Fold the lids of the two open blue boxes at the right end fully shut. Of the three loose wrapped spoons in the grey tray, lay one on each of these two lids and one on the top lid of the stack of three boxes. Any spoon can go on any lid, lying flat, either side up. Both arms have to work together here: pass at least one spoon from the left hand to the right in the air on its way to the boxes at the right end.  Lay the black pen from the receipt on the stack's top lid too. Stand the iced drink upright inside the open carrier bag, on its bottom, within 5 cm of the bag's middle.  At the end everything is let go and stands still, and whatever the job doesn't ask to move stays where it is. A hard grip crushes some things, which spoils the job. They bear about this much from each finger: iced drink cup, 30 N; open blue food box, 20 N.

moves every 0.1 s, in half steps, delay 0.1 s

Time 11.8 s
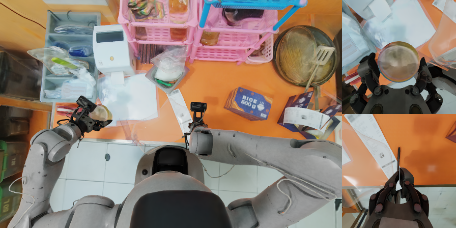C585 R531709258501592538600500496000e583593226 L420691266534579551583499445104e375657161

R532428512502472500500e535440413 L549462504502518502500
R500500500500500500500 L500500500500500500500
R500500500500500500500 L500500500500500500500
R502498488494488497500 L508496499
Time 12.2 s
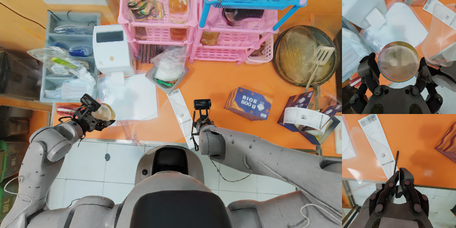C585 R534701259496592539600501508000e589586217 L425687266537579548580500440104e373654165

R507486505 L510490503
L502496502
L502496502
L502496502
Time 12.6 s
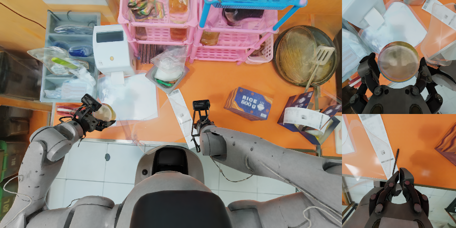C585 R534700258496592538599500511000e590586216 L426686266537580548579500439104e372653165

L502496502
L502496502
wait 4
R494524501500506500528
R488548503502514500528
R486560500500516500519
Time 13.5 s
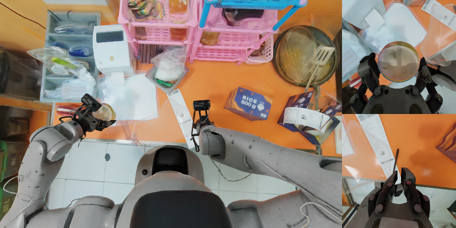C585 R534703259497592538600501507017e588587218 L426686267538579548579500439104e372653165

R484560498498516500500e454532552
R490536499500508500500e459510527
R494532501500506498500
R494536503500510498500
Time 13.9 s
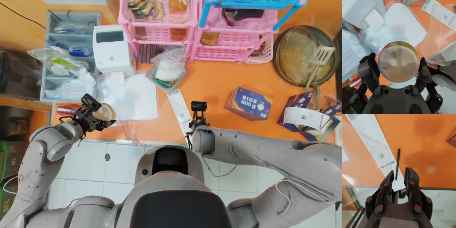C585 R532713259500592538600501497027e582593227 L426686267538579548579500439104e372653165

R490538501500508500500
R490520501
R492516501500504500500
R492518503502506500500
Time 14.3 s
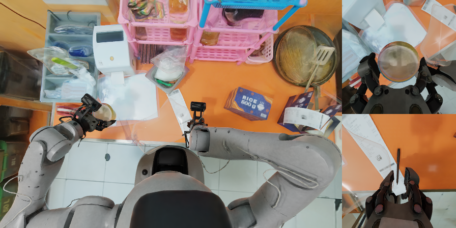C585 R531718259503593538600501491027e578597231 L426686267538579548579500439104e372653165

R492518501e477510513
R492514501500502500500e481508510
R496514502500504498500
R496514502
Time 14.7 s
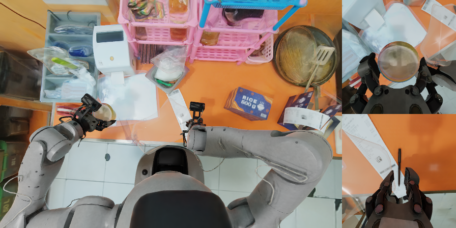C585 R530722259504592538599501488027e575599234 L426686267538579548579500439104e372653165

R494512503502502500500
R494510503502504502500
R496506500
hold
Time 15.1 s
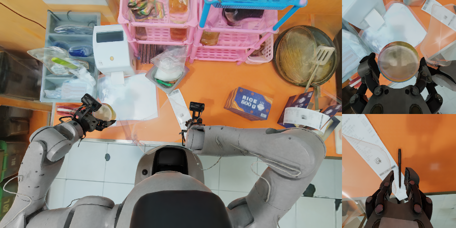C585 R529724259505592538599501485027e574601235 L426686267538579548579500439104e372653165

hold
hold
R498506502
R500510502
R502514500
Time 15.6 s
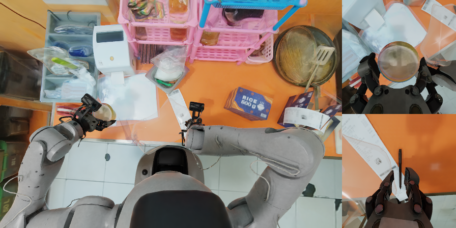C585 R529725260504592538599502485027e574602236 L426686267538579548579500439104e372653165

R504514500
R504512500
R504512501
R502512502
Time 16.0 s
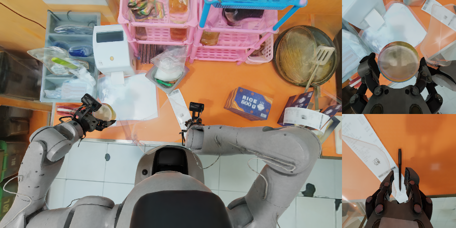C585 R529727260504592538599502485027e573603237 L426686267538579548579500439104e372653165

R502510500
R502510500
R502514500
R502512500
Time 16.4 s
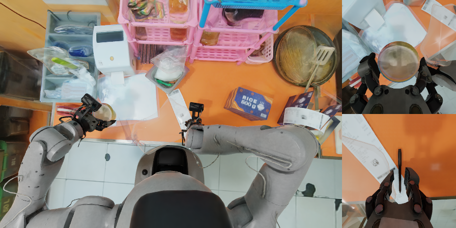C585 R529729260504592539599502485027e573605237 L426686267538579548579500439104e372653165

R502510500
R502510502
R502510500
R502510500
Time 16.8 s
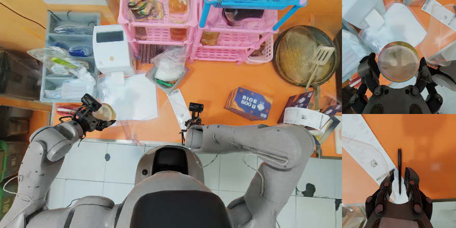C585 R529731260504592538599502485027e572606238 L426686267538579548579500439104e372653165

R502510500
R500500500
R500500500
hold
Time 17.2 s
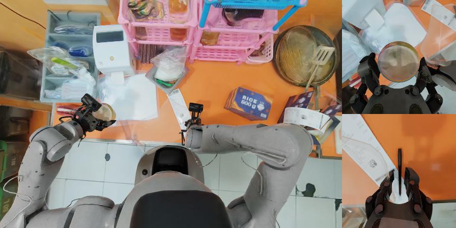C585 R529732260504592539599501485027e572607239 L426686267538579548579500439104e372653165

hold
R500498500
hold
R500498500500500500494
R500498500500500500494
R500498500500500500488
R500498500500500500488
R500500498500500500490
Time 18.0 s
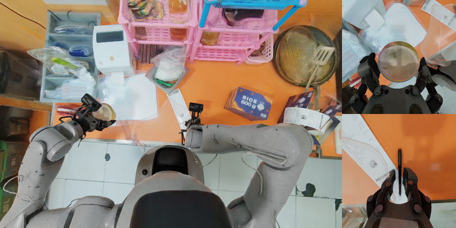C585 R529732260504592539599501485016e572607239 L426686267538579548579500439104e372653165

R500500498500500500492
R500500500500500500494
R500500500500500500495
R500500500500500500495
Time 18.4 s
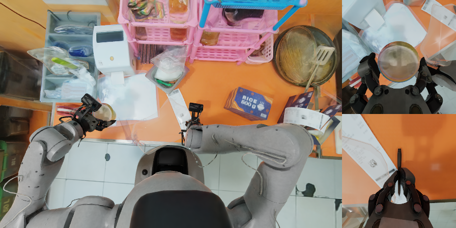C585 R529731260504592539599501485006e572606238 L426686267538579548579500439104e372653166

R500500500500500500495
R500500500500500500504
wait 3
R502470502 L520496499500506500500
R504440501 L540490497500512500500
R503428506 L546490494500516500500
R507428507502488500500 L550490496500516500500
R513428506502478500500 L556488495500518500500
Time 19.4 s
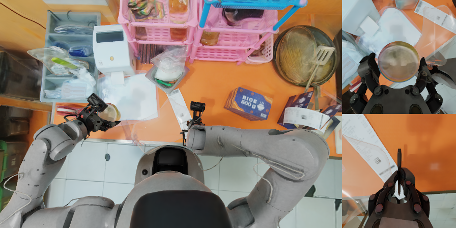C585 R530721260504592538599501487006e576599233 L434684266542579545574500432104e371649170

R513446508502484500500 L542492495500514502500
R519448508500482500500 L543496493500514502500
R525440507500474500500 L559494489500516500500
R523448509502482500500 L547496488498514500500
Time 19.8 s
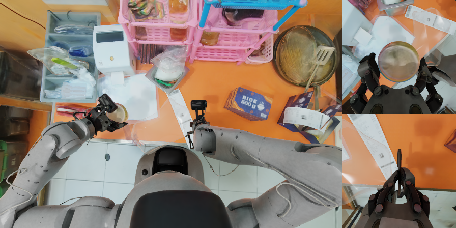C585 R533709260498593538600501505006e583589223 L444682265547579541566500425104e369641176

R523448509502480502500 L541502487498514502500
R525440509500472502500 L546502484500516502500
R524452511502482500500 L536502485500514502500
R532456512504482500500 L534506484500514500500
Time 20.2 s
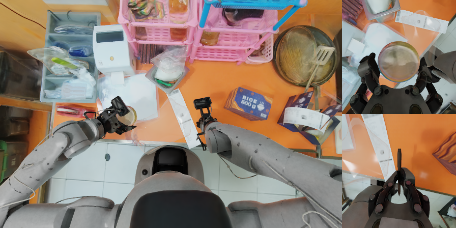C585 R537698261491592537597501522006e590582211 L454681262550579535557500418104e368632182

R541450509500470500500 L546506480500518500500
R532462512500484500500e534496453 L532508482498512500500
R534470516502486500500e536504463 L532510482498514502500
R540470511500474502500 L549510476498518500500
